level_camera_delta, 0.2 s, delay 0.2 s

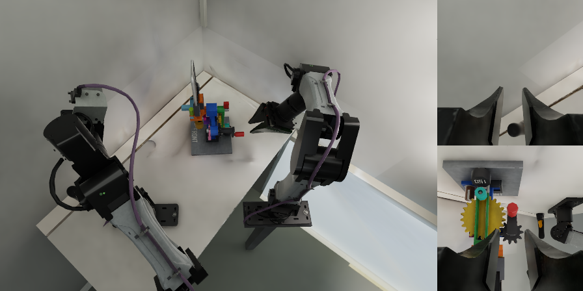R 119 693 434, -50 87 -3, 7 0 -100, 31. L -332 530 315, -55 30 78, 79 51 36, 23. Camera 837, 1 88 47, 100 -1 0

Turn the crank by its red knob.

done
